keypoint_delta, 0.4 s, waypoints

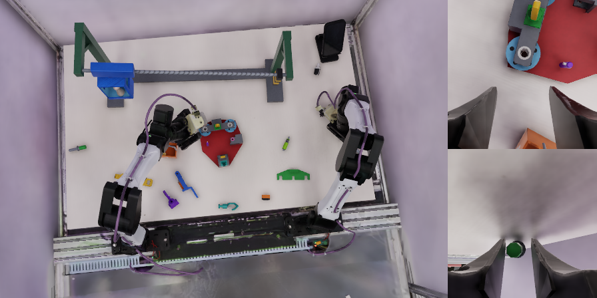R 479 1380 286, 23 93 -28, 78 -1 63, 31. L -100 1319 316, 66 68 33, 43 1 -90, 57. Camera 1391, 1 98 19, 100 -1 0

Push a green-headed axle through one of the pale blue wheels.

R498496496503499503496499498 L500500500500500500500500500
